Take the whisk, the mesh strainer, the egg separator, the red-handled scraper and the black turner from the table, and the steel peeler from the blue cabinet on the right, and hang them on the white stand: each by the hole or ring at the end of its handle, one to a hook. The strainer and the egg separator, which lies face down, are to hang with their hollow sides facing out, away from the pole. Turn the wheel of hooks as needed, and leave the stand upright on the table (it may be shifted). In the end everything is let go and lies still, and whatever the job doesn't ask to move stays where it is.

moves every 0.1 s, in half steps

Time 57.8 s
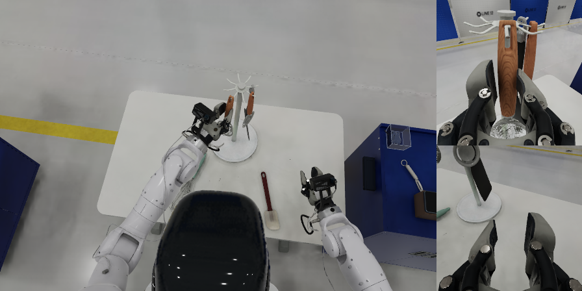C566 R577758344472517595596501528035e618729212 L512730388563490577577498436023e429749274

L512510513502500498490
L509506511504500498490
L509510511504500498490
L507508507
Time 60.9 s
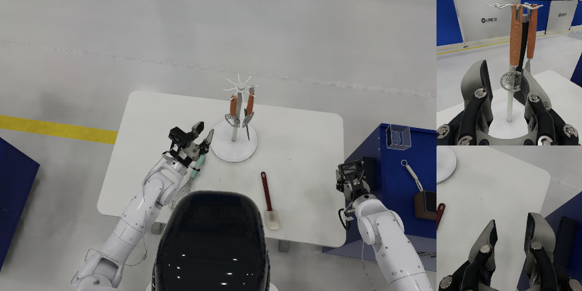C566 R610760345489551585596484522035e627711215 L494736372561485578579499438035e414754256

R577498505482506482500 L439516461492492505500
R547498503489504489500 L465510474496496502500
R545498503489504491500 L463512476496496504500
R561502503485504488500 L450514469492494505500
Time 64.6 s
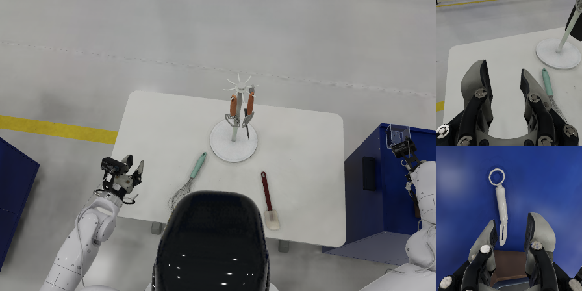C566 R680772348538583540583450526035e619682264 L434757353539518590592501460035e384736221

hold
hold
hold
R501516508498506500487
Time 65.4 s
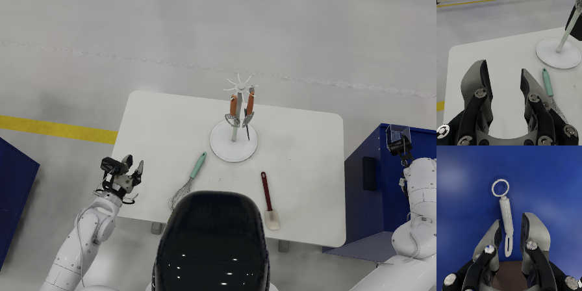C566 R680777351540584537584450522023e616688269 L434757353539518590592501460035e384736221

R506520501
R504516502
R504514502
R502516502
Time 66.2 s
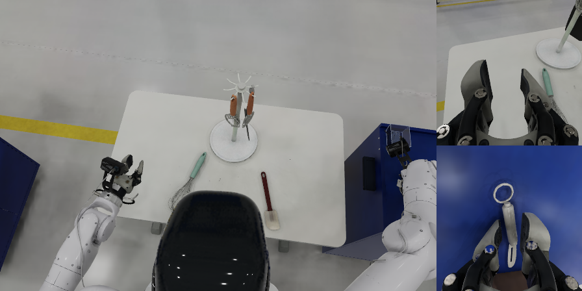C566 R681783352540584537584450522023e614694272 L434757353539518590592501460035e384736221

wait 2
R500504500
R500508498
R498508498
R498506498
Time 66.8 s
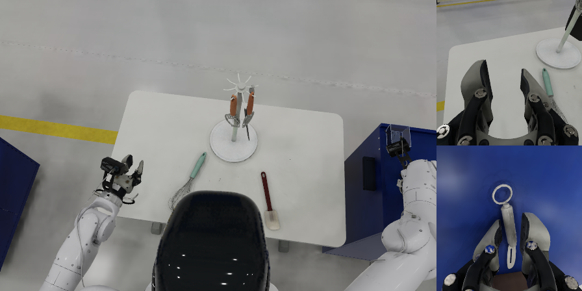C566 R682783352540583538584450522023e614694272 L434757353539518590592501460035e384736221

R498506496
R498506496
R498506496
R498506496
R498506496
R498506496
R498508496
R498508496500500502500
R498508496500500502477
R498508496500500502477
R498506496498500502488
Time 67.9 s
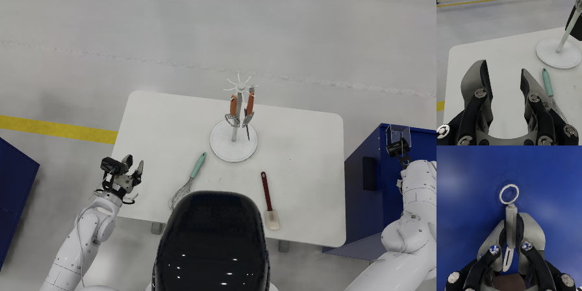C566 R682783352540583538584450521011e614694272 L434757353539518590592501460035e384736221

R498506496498500500489
R498506496498500500489
R498506496498500500489
R498506496
R498506496
R498506496
R498506496
R498506496
R498506496
R498506496
R498506496
R488480487
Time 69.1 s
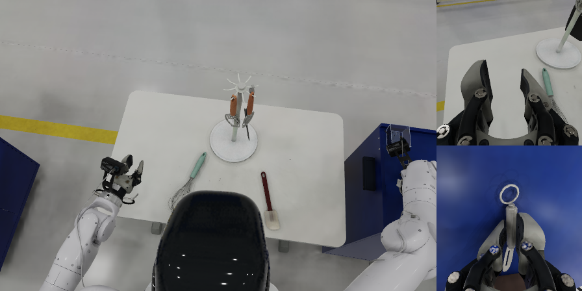C566 R681783352540584538584450522011e615693271 L434757353539518590592501460035e384736221

R479456478
R465420478504500502490
R453400479508500503490
R437422495515498506490
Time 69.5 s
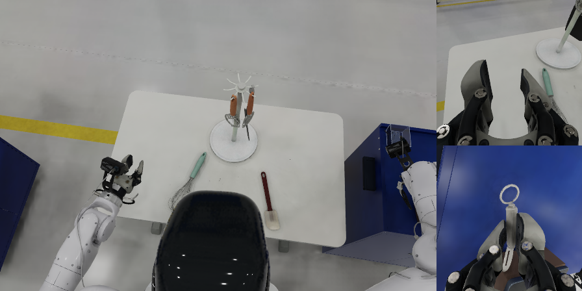C566 R673770347539583539584450521011e621679260 L434757353539518590592501460035e384736221

R433450510519498506490
R429470510517498506490
R455480507511498505490
R455484509513498505490
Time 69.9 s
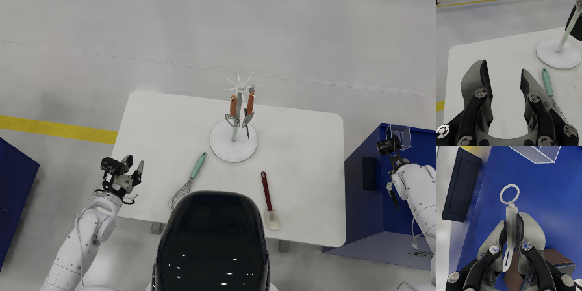C566 R661764348536580548586451517011e624675251 L434757353539518590592501460035e384736221

R445484512517498504490
R429484516517496508490
R453486511513498505490
R453484513513498505490
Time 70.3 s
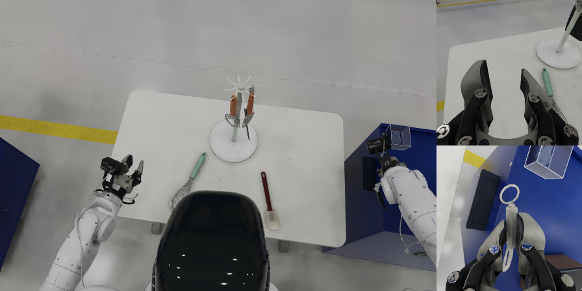C566 R651763350532577555587453515011e625675247 L434757353539518590592501460035e384736221

R441482517517498506490
R428482518519496506490
R451486512513498505490
R451486512513498505490
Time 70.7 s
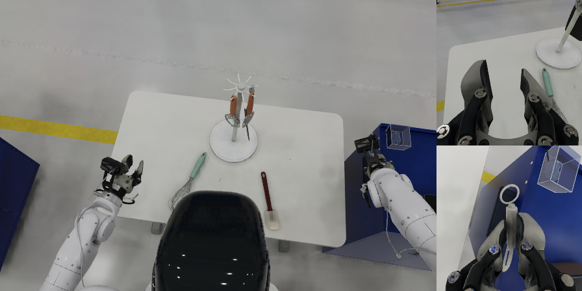C566 R638760353528571564589455511011e626676245 L434757353539518590592501460035e384736221

R443482516517498506490
R428484518517496506490
R453490511513498505490
R449490510511498505490e502512500
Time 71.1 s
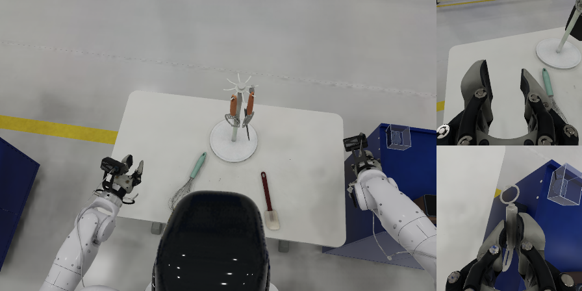C566 R626757356525565572590457508011e627677245 L434757353539518590592501460035e384736221

R441486513515500506490
R427486516517496506490
R453492509513498505490
R449490510513496505490
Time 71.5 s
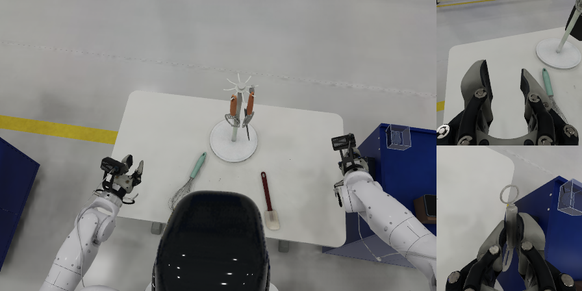C566 R616755358522559578591460505011e627678246 L434757353539518590592501460035e384736221

R439486513515498504490
R425486516517496506490
R449492512511496505490
R453494509510498503490
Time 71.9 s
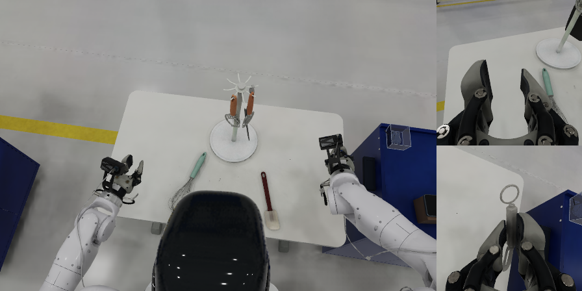C566 R603753361518551584593463502011e625679250 L434757353539518590592501460035e384736221

R441486515517498504490
R423486515517494506490
R451492510510498503490
R451492510510498503490
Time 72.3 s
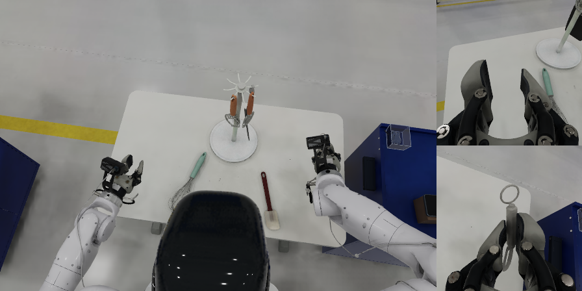C566 R592750363516543589594465500011e623681256 L434757353539518590592501460035e384736221

R439488515515498506490
R425488514517496506490
R449492510510496503490
R449494510511496505490
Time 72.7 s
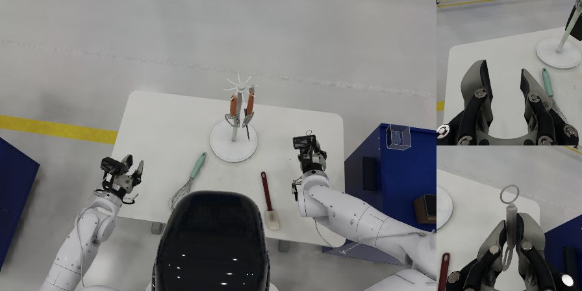C566 R580748366512534593595469499011e620684263 L434757353539518590592501460035e384736221

R441486515515498506490
R427488516517496506490
R453492511510498503490
R453492511510500503490e448460560
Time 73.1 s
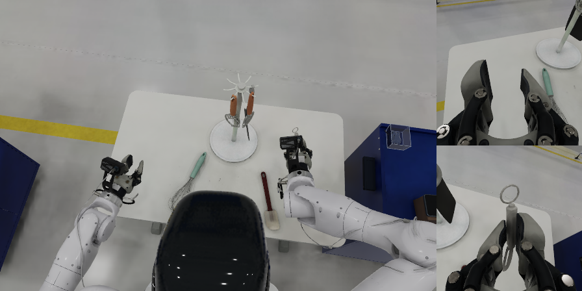C566 R568747368510526596596474498011e615686270 L434757353539518590592501460035e384736221

R443480516516498502490e435460568
R428476520520494502490
R453486513512498503490
R453492511510498503490e458500537
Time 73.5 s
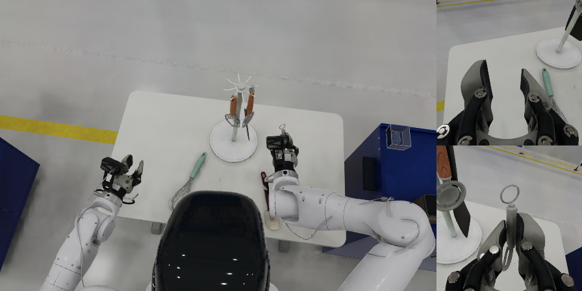C566 R556743370507516598597477497011e605683281 L434757353539518590592501460035e384736221

R441484517517498504490e448506542
R427484516519496504490
R451492512512498503490
R451492512510498503490e459512527
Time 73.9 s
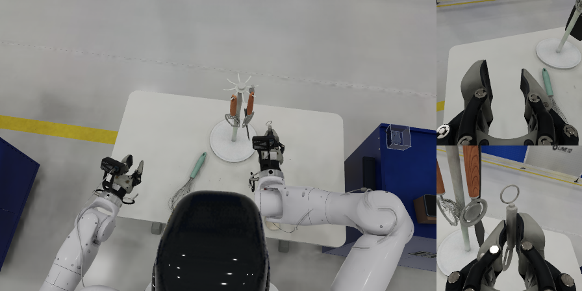C566 R546741372505507600598480496011e597685287 L434757353539518590592501460035e384736221

R441486517515498504490e447514530
R425482516519496506490
R453490511513498505490
R448474522517500508490
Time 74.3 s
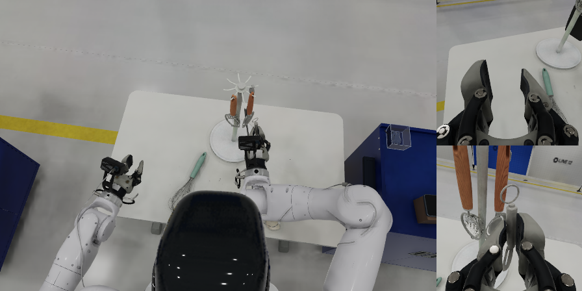C566 R534739375503497600599484497011e588690292 L434757353539518590592501460035e384736221

R434448540527500511490e428506526
R446438542525498511490e432484524
R476434539521498508490
R501456526513502505490
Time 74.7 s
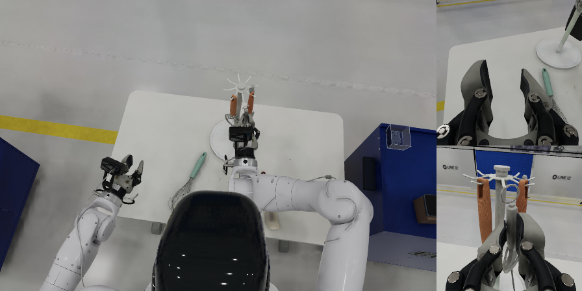C566 R525728383504482598600493495011e577690296 L434757353539518590592501460035e384736221

R501480510
R500494502
R500494502
R500496502
R500496502
R500496502
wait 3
R499502510
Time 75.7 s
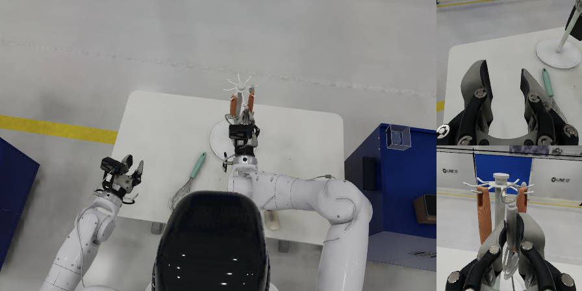C566 R525727384504480598600493494011e576689296 L434757353539518590592501460035e384736221

R496506521
R494508519500498500490
R496510515e472486505
R498508514502498502490e468486506
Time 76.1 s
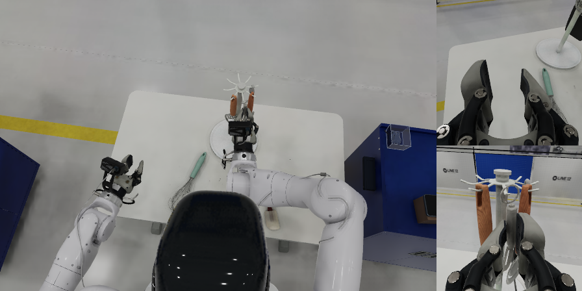C566 R524728387504481598600494495011e573689297 L434757353539518590592501460035e384736221

R496500515
R500502514504500500490
R500506514
R499508508
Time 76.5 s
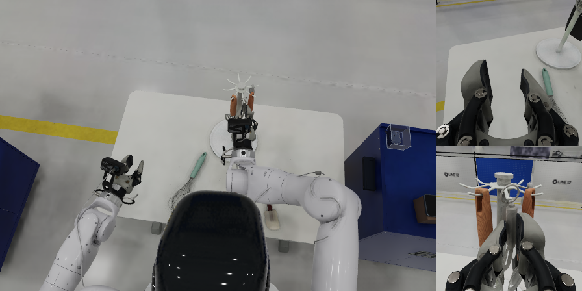C566 R524728390504478597600495495011e570689297 L434757353539518590592501460035e384736221

R499508508e478492502
R497510510e474488503
R497502510
R501500506
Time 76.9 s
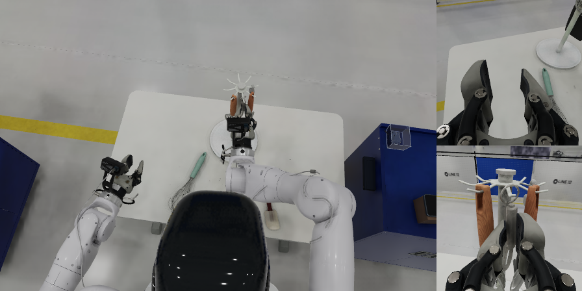C566 R523729392504478597600494495011e566688298 L434757353539518590592501460035e384736221

hold
hold
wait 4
R502500502498492500490
R506502503500484500490
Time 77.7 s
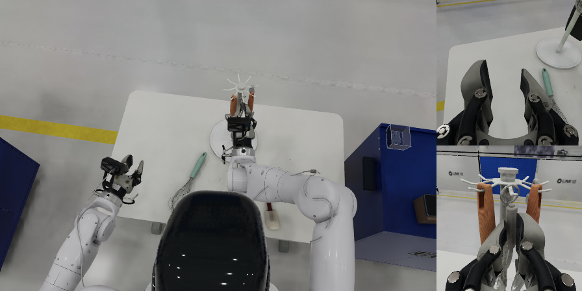C566 R523730392499478598600495500011e567687297 L434757353539518590592501460035e384736221

R519502506502478500490
R523504507500472500490
R525502509500468500490
R525502511502468500490
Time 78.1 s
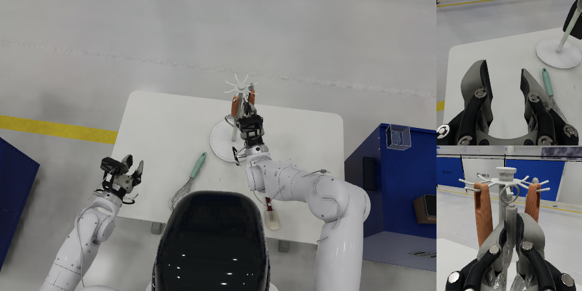C566 R524730393480478595598496520011e572684296 L434757353539518590592501460035e384736221

R524502515502470500490
R524502517502470500490
R522502518502470500490
R520504518502472500490
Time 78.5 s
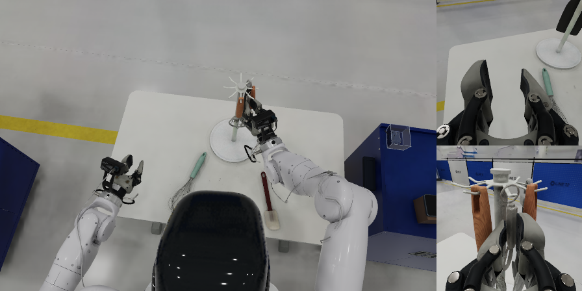C566 R527730396455476586589497546011e576685296 L434757353539518590592501460035e384736221

R515504512500484500490
R515504512500486500490
R509504511500480500490
R514506515502482500490
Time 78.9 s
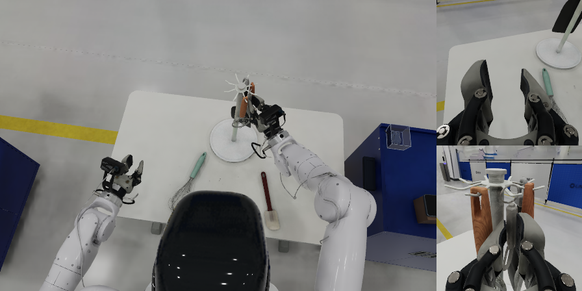C566 R528730399443475578581497558011e576688296 L434757353539518590592501460035e384736221

R512506513500484500490
R507506511500484500490
R503506508500490500516
R502508504500498500516
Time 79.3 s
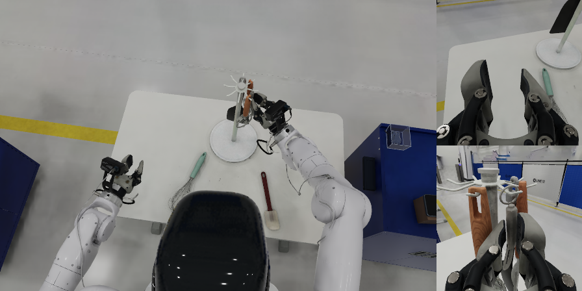C566 R529730401437475573576497565018e576693296 L434757353539518590592501460035e384736221

R500508498500500500512
R500504498
hold
hold
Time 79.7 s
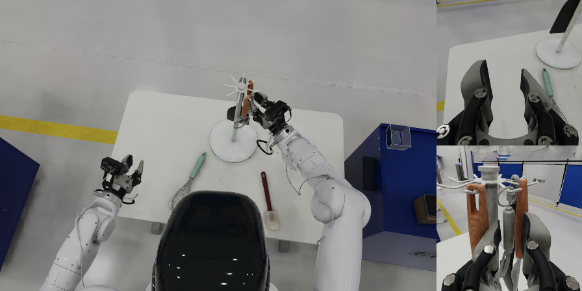C566 R529731401436475573576497565025e576693296 L434757353539518590592501460035e384736221

R518504478
R537504458
R548508446496502498518
R544512441492504497518
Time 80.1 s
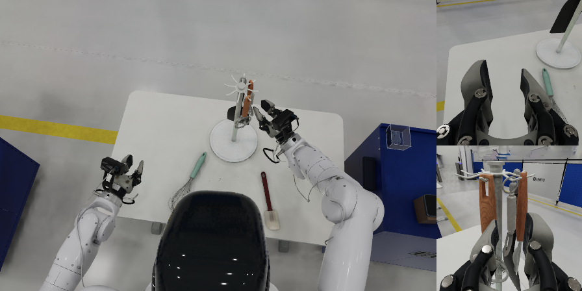C566 R535732392437476574576497565036e582688294 L434757353539518590592501460035e384736221

R537516437490504497511
R524508463494504499500
R514518464490506497500e540478479
R509530451483508494500e545472475
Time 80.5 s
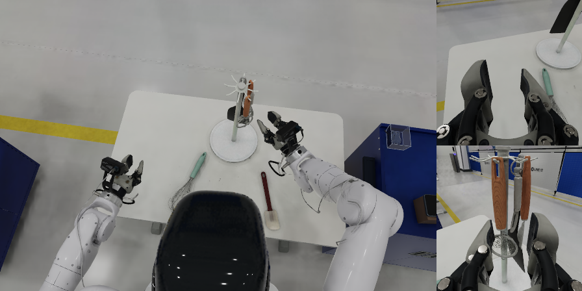C566 R539737382439484577578499562042e588681291 L434757353539518590592501460035e384736221

R509538439477510495500
R503520459485506496500
R506524461485506496500
R509534451481508494500
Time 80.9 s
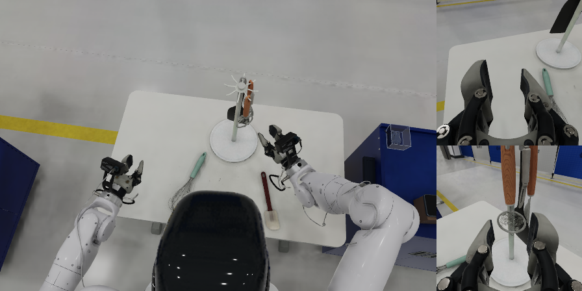C566 R540743373442497581581503558042e593676288 L434757353539518590592501460035e384736221

R507542439477510493500
R506524461485506496500e522486483
R504524461485506496500e522490483
R509534451481510492500
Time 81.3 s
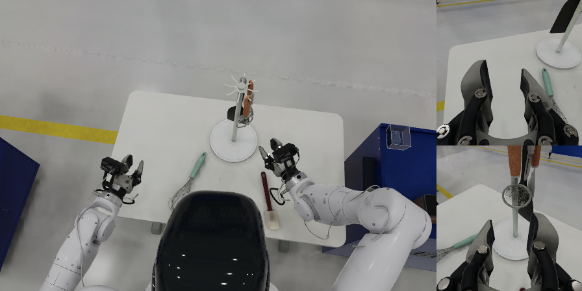C566 R541751363447510584585505553042e596673285 L434757353539518590592501460035e384736221

R505542439477510493500
R506524461485506496500
R504530465483506496500
R509544459479510492500
